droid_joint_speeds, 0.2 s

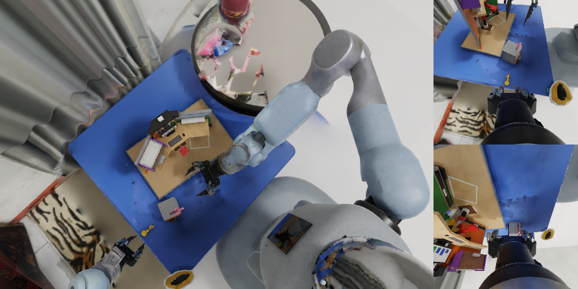R joints 17 54 -94 110 -109 10 -12, 357 75 103, 23 67 -71, -95 32 0, 78. L joints 26 -16 34 -89 -16 5 54, 361 346 54, 3 -39 -92, -100 -8 1, 38. Camera 267 52 1304, 10 -11 -99, -73 -69 0

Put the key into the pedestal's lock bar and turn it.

[0.00, 0.00, 0.00, 0.00, 0.00, 0.00, 0.00, 0.25, -0.19, -0.20, 0.02, 0.26, 0.33, -0.43, 0.41, 0.63]
